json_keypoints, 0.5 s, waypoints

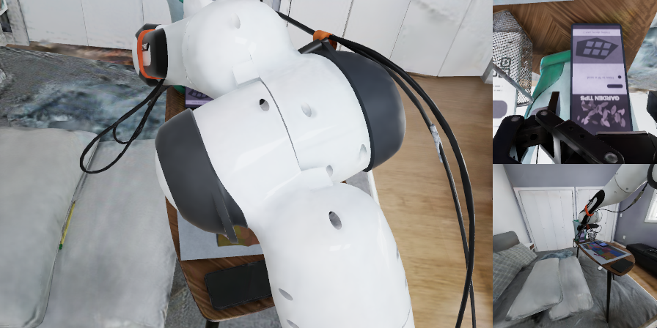R 773 140 132, 58 -1 -81, 1 100 -1, 88. Camera -111 202 702, 70 -15 -70, -12 -99 10
{"arm": {"points": [703.0, 142.1, 230.0, 771.8, 86.4, 132.6, 773.3, 194.6, 131.8]}}

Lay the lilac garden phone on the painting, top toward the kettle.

{"arm": {"points": [736.6, 145.6, 189.3, 806.1, 90.0, 92.2, 807.9, 198.2, 91.9]}}
